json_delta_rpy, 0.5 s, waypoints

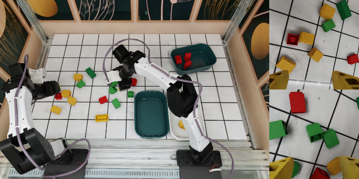R 348 75 107, 7 41 -91, 91 36 23, 57. L 265 374 170, 46 -13 -88, 21 -95 25, 53. Camera -163 -23 964, 48 2 -88, 1 -100 -1

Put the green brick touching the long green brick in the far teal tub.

{"right": {"position": {"x": 6.4, "y": 28.2, "z": -23.4}, "rotation": {"roll": -0.9, "pitch": 1.5, "yaw": 5.4}, "grip": 0.61}, "left": {"position": {"x": 0.1, "y": 0.0, "z": 0.1}}}
